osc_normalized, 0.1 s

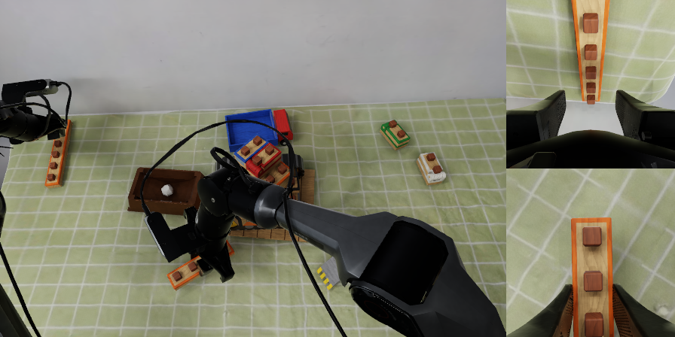R 233 132 48, -17 30 -94, 84 54 2, 31. L 533 510 67, 49 7 -87, -14 99 0, 54. Camera 13 -3 711, 54 5 -84, 1 -100 -5

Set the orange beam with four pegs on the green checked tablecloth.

[-0.002, -0.002, -0.018, -0.005, 0.004, 0.000, 0.65, 0.000, 0.000, 0.000, 0.000, 0.000, 0.000, -0.09]
